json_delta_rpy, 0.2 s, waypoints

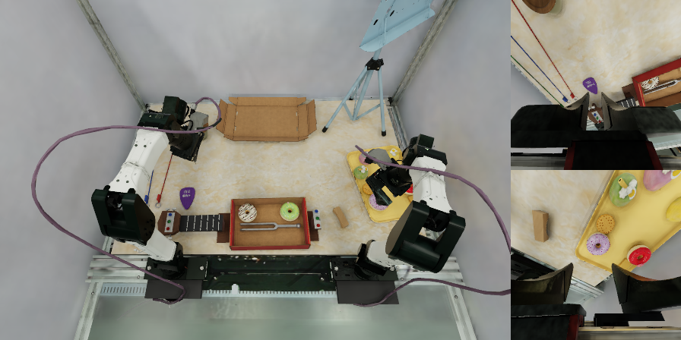R 224 -396 113, 22 16 -96, 63 -78 2, 79. L 330 256 189, 34 -15 -93, -42 -91 0, 24. Camera -162 0 960, 50 4 -87, 1 -100 -4

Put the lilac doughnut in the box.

{"right": {"position": {"x": 9.6, "y": 1.1, "z": -8.2}, "rotation": {"roll": 3.3, "pitch": -3.0, "yaw": 7.3}, "grip": 0.89}, "left": {"position": {"x": 0.0, "y": 0.2, "z": -0.1}, "rotation": {"roll": 0.0, "pitch": 0.0, "yaw": -0.1}}}
